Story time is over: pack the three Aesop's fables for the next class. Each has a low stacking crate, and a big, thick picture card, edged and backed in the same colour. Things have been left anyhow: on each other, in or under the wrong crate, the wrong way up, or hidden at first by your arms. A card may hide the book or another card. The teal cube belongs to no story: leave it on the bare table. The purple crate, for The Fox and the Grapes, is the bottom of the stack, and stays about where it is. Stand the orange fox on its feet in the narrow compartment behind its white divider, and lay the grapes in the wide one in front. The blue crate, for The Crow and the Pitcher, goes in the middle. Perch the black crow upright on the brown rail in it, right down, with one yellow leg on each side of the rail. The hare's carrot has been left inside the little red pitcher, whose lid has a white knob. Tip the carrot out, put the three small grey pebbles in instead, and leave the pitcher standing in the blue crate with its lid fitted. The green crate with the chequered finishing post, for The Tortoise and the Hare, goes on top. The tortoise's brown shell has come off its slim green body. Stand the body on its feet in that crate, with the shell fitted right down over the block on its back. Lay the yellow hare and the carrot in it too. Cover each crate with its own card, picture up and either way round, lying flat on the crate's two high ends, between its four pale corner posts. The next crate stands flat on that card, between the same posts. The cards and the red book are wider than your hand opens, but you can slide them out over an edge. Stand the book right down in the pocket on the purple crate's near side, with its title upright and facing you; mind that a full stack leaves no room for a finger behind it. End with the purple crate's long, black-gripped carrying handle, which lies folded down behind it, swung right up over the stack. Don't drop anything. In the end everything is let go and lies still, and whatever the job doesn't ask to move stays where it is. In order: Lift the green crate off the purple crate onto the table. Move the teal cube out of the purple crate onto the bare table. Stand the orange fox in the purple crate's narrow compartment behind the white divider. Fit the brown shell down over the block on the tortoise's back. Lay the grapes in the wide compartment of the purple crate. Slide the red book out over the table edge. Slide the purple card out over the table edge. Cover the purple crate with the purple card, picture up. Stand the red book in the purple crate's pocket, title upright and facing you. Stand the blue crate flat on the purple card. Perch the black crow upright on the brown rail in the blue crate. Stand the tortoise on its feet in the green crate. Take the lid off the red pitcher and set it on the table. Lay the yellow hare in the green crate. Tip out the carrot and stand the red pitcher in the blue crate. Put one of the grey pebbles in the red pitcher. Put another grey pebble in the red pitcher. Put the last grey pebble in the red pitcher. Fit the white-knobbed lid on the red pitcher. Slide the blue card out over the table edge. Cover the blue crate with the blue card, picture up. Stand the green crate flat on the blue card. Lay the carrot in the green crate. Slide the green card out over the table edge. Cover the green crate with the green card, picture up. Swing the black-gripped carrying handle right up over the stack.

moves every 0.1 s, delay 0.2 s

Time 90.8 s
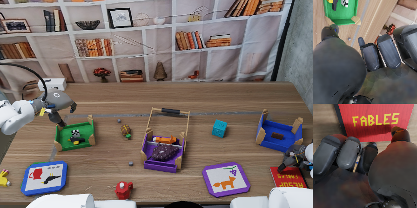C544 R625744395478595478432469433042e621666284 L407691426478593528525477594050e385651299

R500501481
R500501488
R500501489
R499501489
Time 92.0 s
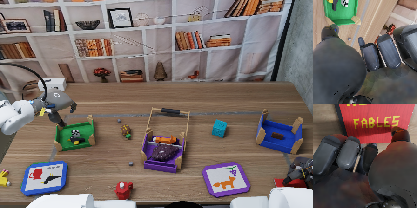C544 R625744384478595478432469434042e620664273 L407691426478593528525477594050e385651299

R500501498
R500501498
R499501498
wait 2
R500493501
R500486503
R487478510498495504500
R474474516497491507500
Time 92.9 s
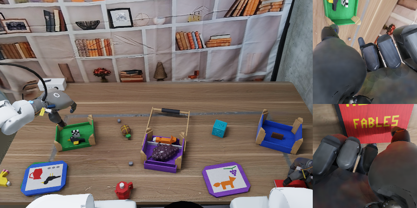C544 R625742383477595477432468434042e620663274 L407691426478593528525477594050e385651299

R469480520498491507500
R469490520498492506500
R469496516498493506500
R469497517498493506500
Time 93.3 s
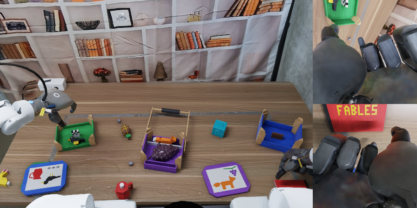C544 R611736388470590468445456429042e623662282 L407691426478593528525477594050e385651299

R468497517498493506500
R469497517498494505500
R469497517498494505500
R468497517498493506500
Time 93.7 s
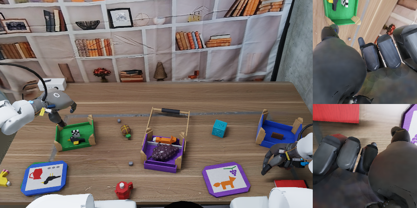C544 R599736392466586462454450426042e623663290 L407691426478593528525477594050e385651299

R469496517498493505500
R469496517498493505500
R467496518498493506500
R469497517498494506500e498499529
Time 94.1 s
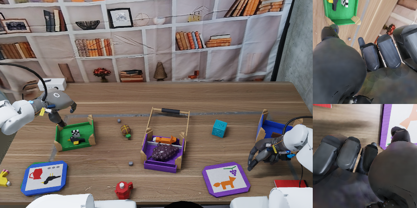C544 R585735398463581454467442425042e622665301 L407691426478593528525477594050e385651299

R468497517498493506500e497498530
R472498516498493505500
R474498515498494505500
R481498512499496503500
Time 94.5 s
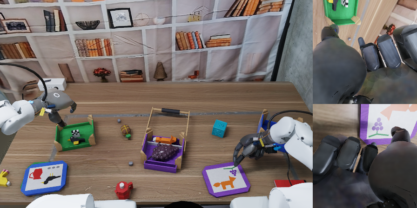C544 R573735402461576448478438425042e620666309 L407691426478593528525477594050e385651299

R486501510499497503500
R489504508499497503500e498497515
R490506507499497503500e499495514
R494505506499497502500
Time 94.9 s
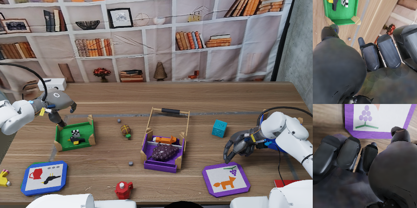C544 R565737405460572443486434426042e617667317 L407691426478593528525477594050e385651299

R495503506
R495502505500498502500
R495502505500498502500
R495503505499498501500
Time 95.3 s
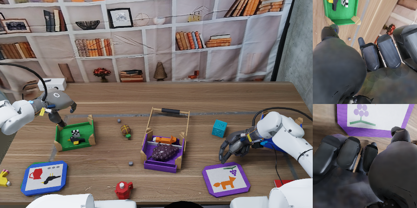C544 R563739406460570441490433426042e615667321 L407691426478593528525477594050e385651299

R495502504499498501500e500495509
R497500504e503494506
R502499503
R502498503
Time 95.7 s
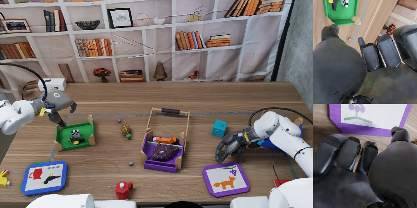C544 R561740406460569439493432427042e614667323 L407691426478593528525477594050e385651299

R502498502
R502498502
R502499502
R501499502
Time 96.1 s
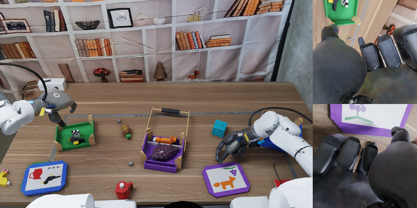C544 R561740406460569439493432427042e615666323 L407691426478593528525477594050e385651299

R500499502
hold
hold
hold
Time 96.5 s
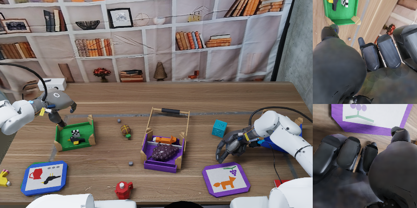C544 R561739407460569440493432427042e615666323 L407691426478593528525477594050e385651299

hold
R501506498
R501511496
R501509493
R500505491
R501502484
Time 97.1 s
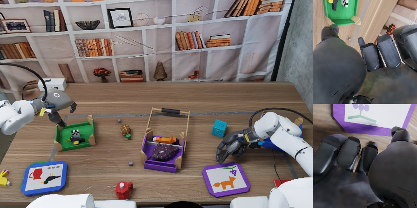C544 R562742406460569440493432427042e616666322 L407691426478593528525477594050e385651299

R503502476
R504502473
R504502472
R503502474e513489480
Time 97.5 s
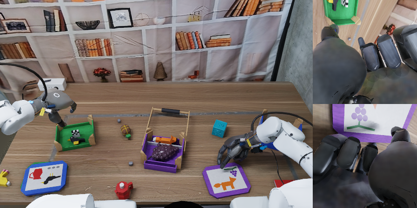C544 R563742400460570440493433426042e618665317 L407691426478593528525477594050e385651299

R502502478e511489483
R502502481
R501502488
R501502490
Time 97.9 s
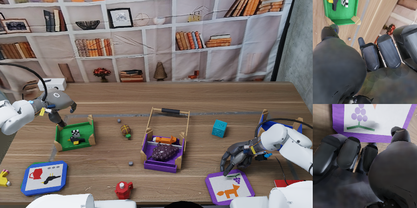C544 R564742392460570440493433426042e622662311 L407691426478593528525477594050e385651299

R501501489
R501502488
R501502489
R501501489
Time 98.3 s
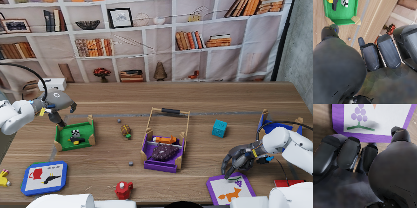C544 R565742389460570440493433426042e624660308 L407691426478593528525477594050e385651299

R501502489
R501502492
R500501494
R500501496
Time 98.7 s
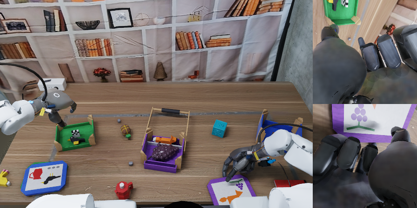C544 R565742387460570440493433426042e624660306 L407691426478593528525477594050e385651299

R500502497
R500502497
R499501497
R499501497
R500501497
R500501498
R500501498
R499501498
R500494498501501502500
R500486498501502504500
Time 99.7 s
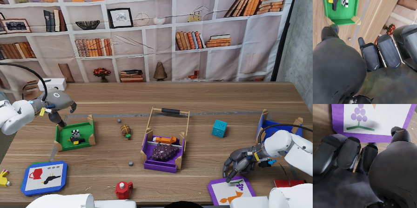C544 R565742387460569440493432427042e625659305 L407691426478593528525477594050e385651299

R502482492504504509500
R503482485507506514500
R506488475506507516500
R508491473505508516500
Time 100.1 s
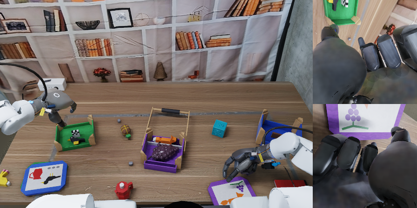C544 R564735381446564446500435424042e626657295 L407691426478593528525477594050e385651299

R508491474502511515500
R508491474500513513500
R507490476497515511500
R505491477494516509500
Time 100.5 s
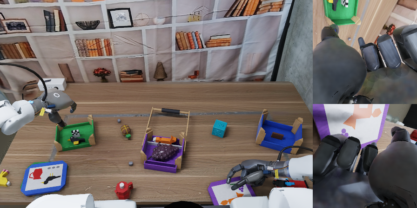C544 R567731370427551456502436423042e625656278 L407691426478593528525477594050e385651299

R505492480492516506500
R504493481491516505500
R503493484490515503500
R503494485489514502500
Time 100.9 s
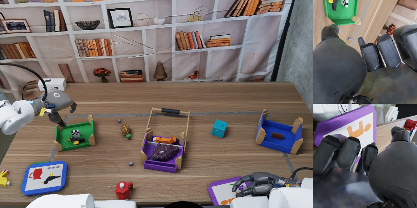C544 R568729362415540466493428431042e623654265 L407691426478593528525477594050e385651299

R503494487489514502500
R503495488489514502500
R503497489489514501500
R503498491489515501500
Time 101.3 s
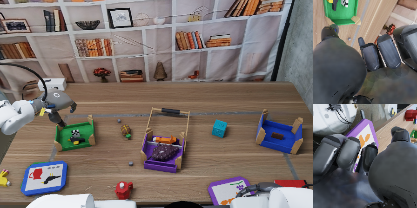C544 R569728355408532479482415450042e620649254 L407691426478593528525477594050e385651299

R502500491489515502500
R502501492490515503500
R503504494490515503500
R503506495490515503500
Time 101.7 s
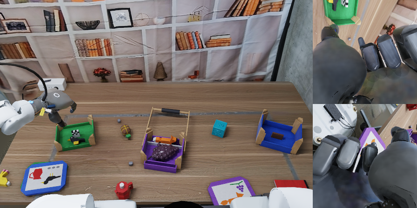C544 R569729350404527492477408467042e617648248 L407691426478593528525477594050e385651299

R503509496492515504500
R502511498493516504500
R502516500493517505500
R501518502494517506500
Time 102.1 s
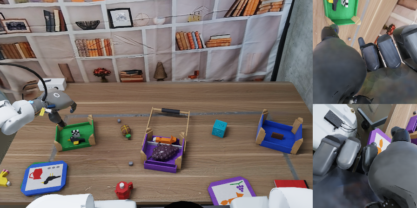C544 R570734347403521512478403488042e610651242 L407691426478593528525477594050e385651299

R502520503495516506500
R502519503496513505500
R502515504497511503500
R502508504499507501500
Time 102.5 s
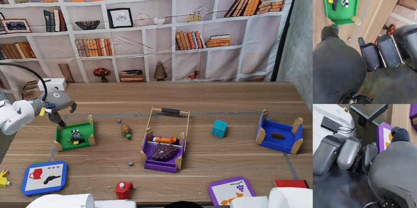C544 R569741346405515528484401498042e603656239 L407691426478593528525477594050e385651299

R502506504499505502500
R503507504499506502500e496504500
R503508504499506501500
R502508502499506501500
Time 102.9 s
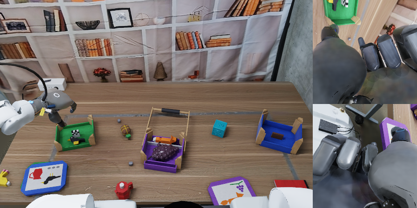C544 R569744347408513536487401502042e599658238 L407691426478593528525477594050e385651299

R503508502499506501500
R503507503499506502500
R503505504499504501500
R503503504
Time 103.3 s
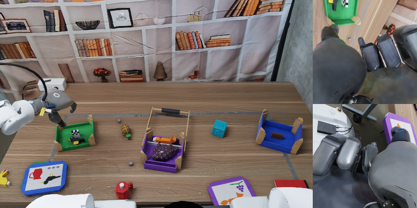C544 R569747346410512543490401506042e596660237 L407691426478593528525477594050e385651299

R503500504
R503500503
R503500503
R503500503
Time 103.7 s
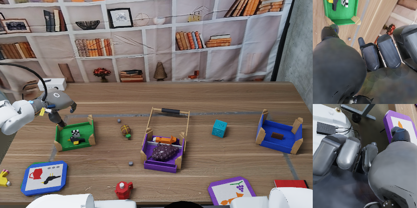C544 R569748347411512544490401506042e595660237 L407691426478593528525477594050e385651299

R502500502
R502500501
hold
hold
hold
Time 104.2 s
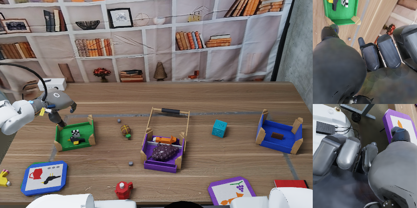C544 R570748347411512544490401506042e595661238 L407691426478593528525477594050e385651299

hold
R500500503
R500500506
R499499508500499500500
R499499508
R499500507500498500500
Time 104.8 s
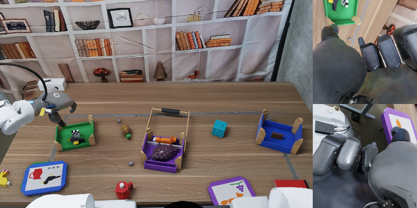C544 R570748349411512544490401506042e596662239 L407691426478593528525477594050e385651299

R499500506
R498500507
R498500508
R497500508
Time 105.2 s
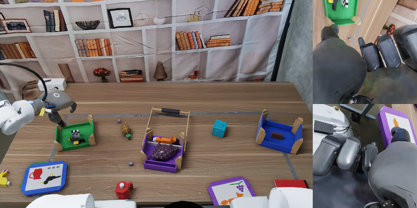C544 R569748352410512543489401506042e597664241 L407691426478593528525477594050e385651299

R498500506
R497500506
R498501506
R497500507
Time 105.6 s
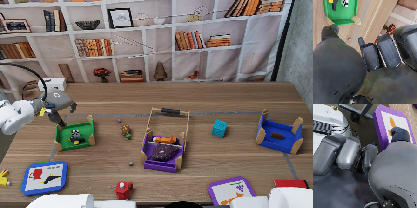C544 R569748355410512543489401506042e597666243 L407691426478593528525477594050e385651299

R497500507
R497500507
R498500504500499500460
R499500501500499500460
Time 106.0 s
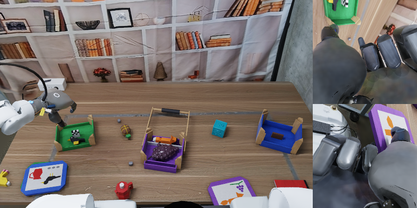C544 R568748358410512543489401506042e597667245 L407691426478593528525477594050e385651299

R499501499500499500493
R499500499500500500495
R498500499500500500495
R498500499500500500495
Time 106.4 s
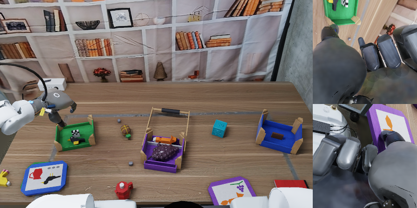C544 R568748358410512542489401506007e597668245 L407691426478593528525477594050e385651299

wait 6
R500483500
R500467501500502500495
R500451504500504500495
R500445504500504499495
R488449514500500499495
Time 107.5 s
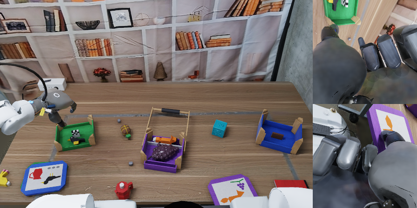C544 R567737357411512545490401508007e596667244 L407691426478593528525477594050e385651299

R477457525500497500495e515513524
R472469531501495501495e530509531
R473484526500493500495
R472491523499493501495
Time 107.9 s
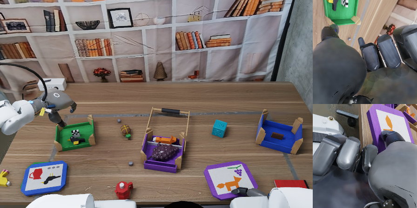C544 R559720364411513543490401509007e597670249 L407691426478593528525477594050e385651299

R482493517500495501495e527496524
R482494517500496500495e529492524
R477496517498496500495
R470494522499495501495
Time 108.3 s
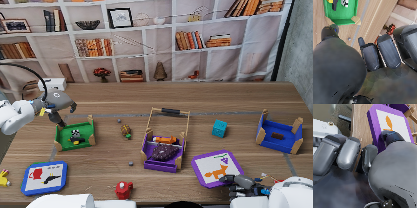C544 R550718371408513536490401510007e606672261 L407691426478593528525477594050e385651299

R481495517500496501495e517498527
R481495517e517495526
R477496519499500500495
R470494523
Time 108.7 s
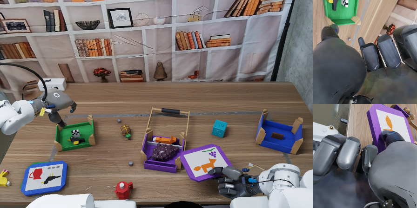C544 R540716378406513532491401512007e613671274 L407691426478593528525477594050e385651299

R480495516e514494527
R480495516500502500495e515491526
R476497518499504499495
R467493521500504500495
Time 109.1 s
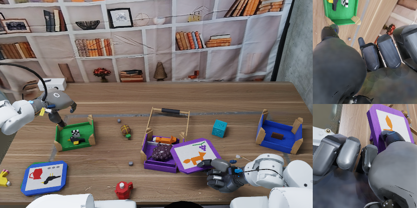C544 R533715385407513535491401513007e615672283 L407691426478593528525477594050e385651299

R477493515e503500526
R477493515501504500495e513488533
R475496519501508499495
R467494521501508499495
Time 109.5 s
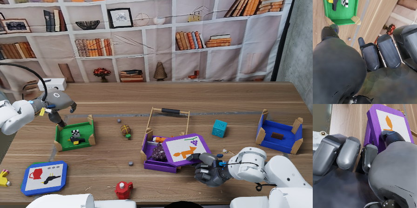C544 R522713392411514543492401515007e618669298 L407691426478593528525477594050e385651299

R478497512501504499495e514471556
R480497515501506498495e506463573
R474497520501510498495
R470495523501512497495e473447616
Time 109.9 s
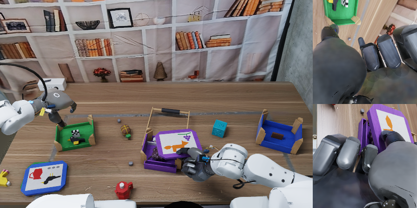C544 R512713397415514552494401515007e619661320 L407691426478593528525477594050e385651299

R470498528501516496495e448441629
R472502530501517494495e431441626
R480506531503517490495e423444611
R493506528505513488495e434451583
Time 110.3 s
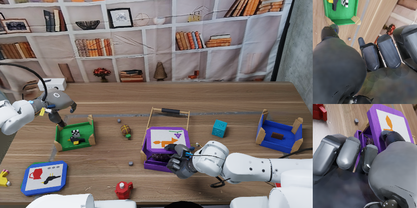C544 R498712402423513563501402520007e607652345 L407691426478593528525477594050e385651299

R503507523506507490495e455467547
R502508514504503496495
R500511506
R498510503500502500495
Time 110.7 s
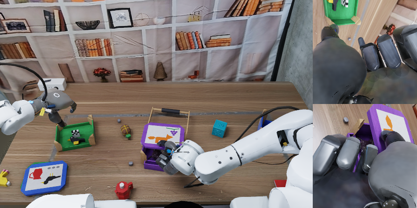C544 R497716408431516571493402516007e592644364 L407691426478593528525477594050e385651299

R499508504e486494509
R498506504500502500495e485491511
R499503506
R498503506
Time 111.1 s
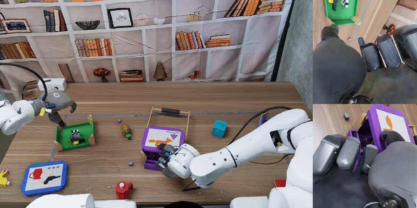C544 R497720408433517572494402518007e588644365 L407691426478593528525477594050e385651299

R499505504501502500495
R499503503e491497504
R499500502e494495504
R500497504
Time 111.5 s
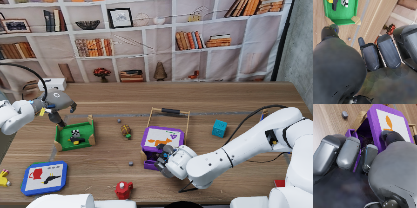C544 R496723408434517573494402518007e586644366 L407691426478593528525477594050e385651299

R500496504
R500497504
R500497504
R500498503
R500498502
